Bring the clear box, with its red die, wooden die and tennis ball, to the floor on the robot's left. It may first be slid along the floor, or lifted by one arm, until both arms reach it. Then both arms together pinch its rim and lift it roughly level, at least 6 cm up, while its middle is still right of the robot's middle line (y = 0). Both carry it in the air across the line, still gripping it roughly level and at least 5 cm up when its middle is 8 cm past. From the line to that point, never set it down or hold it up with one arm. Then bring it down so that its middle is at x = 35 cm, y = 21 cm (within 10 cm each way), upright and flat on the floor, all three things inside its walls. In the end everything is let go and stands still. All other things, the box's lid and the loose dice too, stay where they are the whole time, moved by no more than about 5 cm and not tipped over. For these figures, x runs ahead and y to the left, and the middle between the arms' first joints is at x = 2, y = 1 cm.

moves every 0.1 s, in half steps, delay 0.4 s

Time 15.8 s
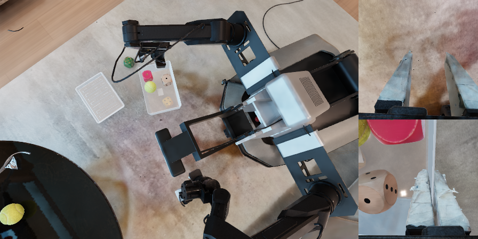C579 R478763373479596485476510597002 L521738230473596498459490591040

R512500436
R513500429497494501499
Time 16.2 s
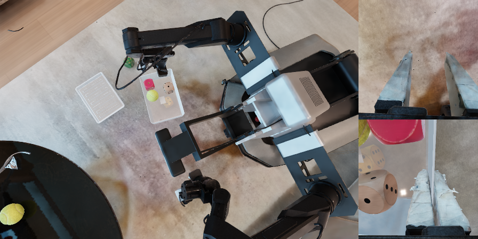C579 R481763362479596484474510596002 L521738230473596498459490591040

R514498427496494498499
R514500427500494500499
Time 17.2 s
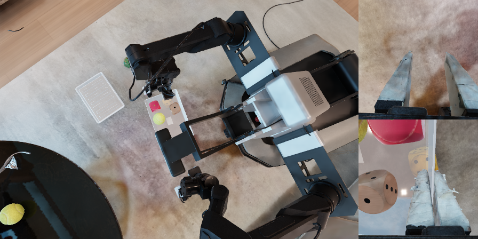C579 R488763332481597483466509593002 L521741233473596498459491591040

R508516425497496501499 L495520533
R510516435 L495516528
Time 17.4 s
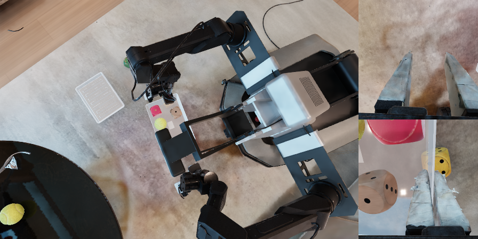C579 R489763327482597484465509593002 L521743236473596498459491591040

R511534448498494499499 L496534524
R507550464 L496550520
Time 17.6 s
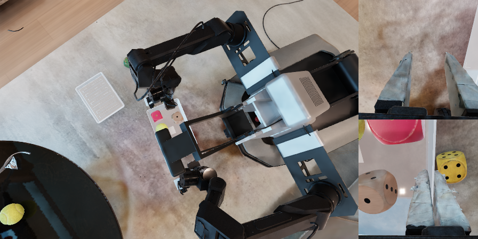C579 R490763320482597483463509592002 L520744240473596498459491591040

R504554469 L501556518
R510534481 L503534508
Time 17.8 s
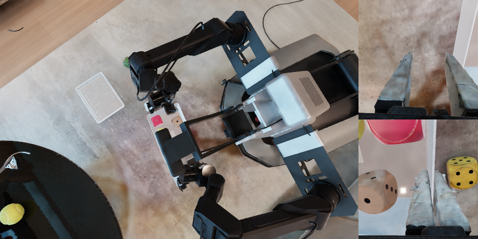C579 R490765314481597482462510592002 L520746243473596498460491591040

R506526485 L499526502
R497526486 L497528501
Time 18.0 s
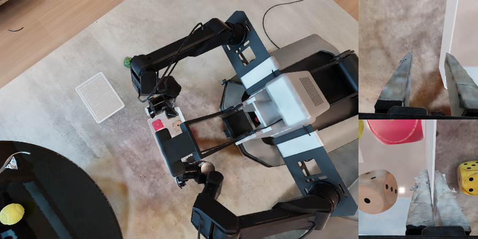C579 R490768310482596481461510591002 L519749245472596498459490591040

R498530488 L496530498
R501526492 L502528501
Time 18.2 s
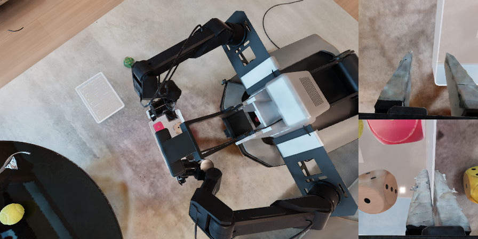C579 R492773308483597482460510591002 L519754247473596498459490591040

R502520490 L498522499
R500516489 L498518499
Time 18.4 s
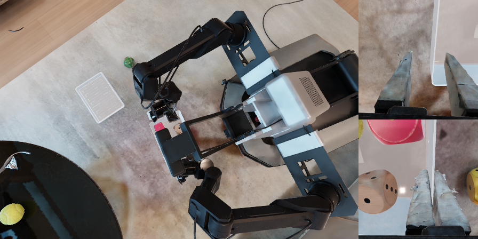C579 R492775308483597482460510591002 L519756248473596499459490591040

R500516489 L501516498
R500516489 L501518498
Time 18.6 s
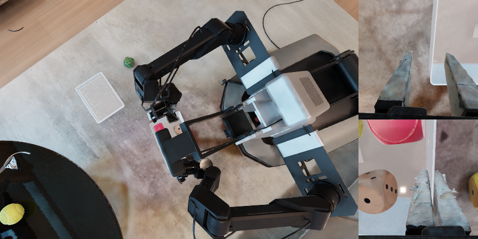C579 R492778308482597482460510591002 L519759248473596498459490591040

R502518490 L499518497
R502512494 L499512497
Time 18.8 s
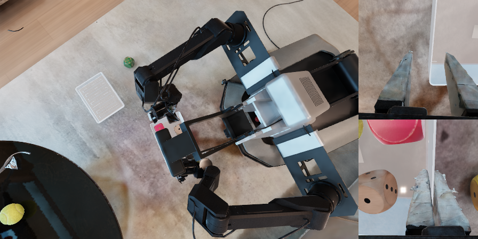C579 R492780307482597482460510591002 L519761248473596498459490591040

R503508497 L499506497
R503504497
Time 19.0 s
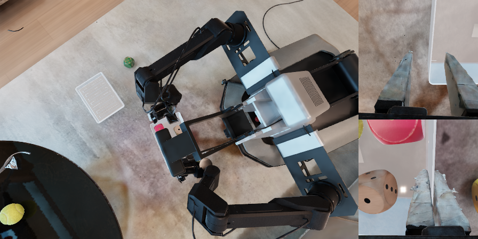C579 R492781307482597482460510591002 L519762248473596498459490591040

R502504496
R501504498
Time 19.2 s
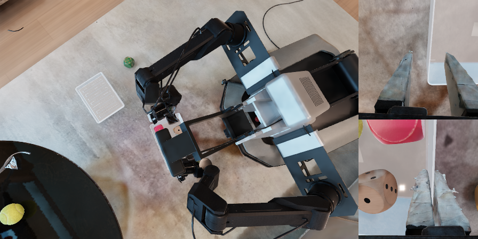C579 R491782306482596481460511591002 L519764248473596498459490591040

R502504496
R501504498
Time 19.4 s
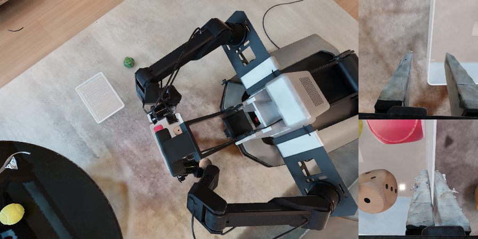C579 R491782306482596481460511591002 L519764248473596498459490591040

R502504496
R503504499
R503504499 L490526502501502498500
R503504499 L481548503
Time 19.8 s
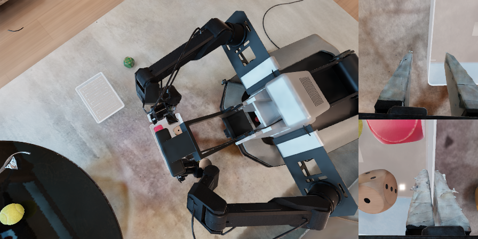C579 R491782306482596481460511591002 L519764248473596498459490591040

R503504499 L483554499
R503504499 L494532499
R503504499 L493524501498500499491
R503504499 L493526501500500500491
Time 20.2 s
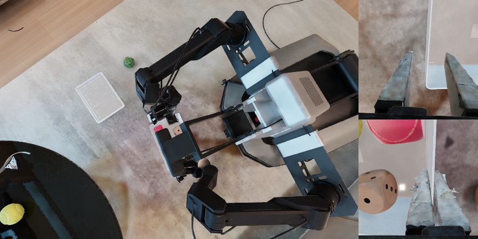C579 R491782306482596481460511591002 L517767249473596499460489591040

R503504499 L492528499500500500495
R503504499 L499526497
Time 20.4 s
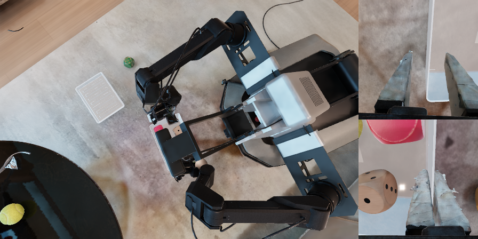C579 R491782306482596481460511591002 L516772248473596499460490591040

R503504499 L497518501
R503504499 L497512501
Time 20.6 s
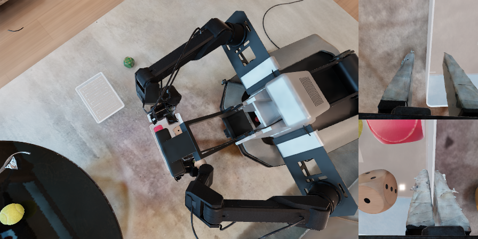C579 R491782306482596481460511591002 L515774249473596499460490591033

R503504499 L497512501500500500479
R503504499 L498516499500500500479
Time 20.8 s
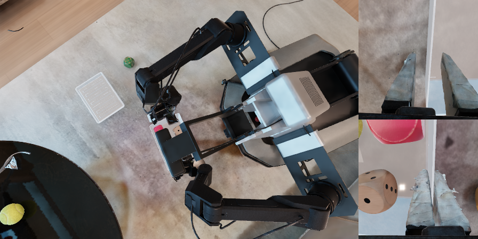C579 R491782306482596481460511591002 L514776248473596499460490591031

R503504499 L498516499500500500490
R503504499 L501510498
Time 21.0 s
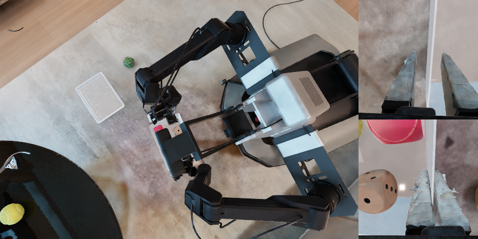C579 R491782306482596481460511591002 L514778249473596499460490591031

R503504499 L500504500501500498490
R503504499 L500502500501500498490
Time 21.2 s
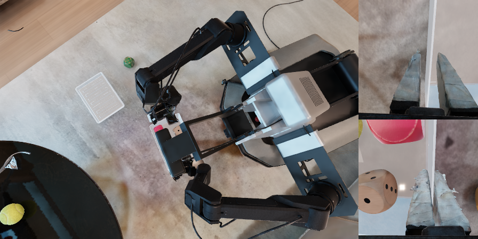C579 R491782306482596481460511591002 L513779249473596499460490591016

R503504499
R503504499
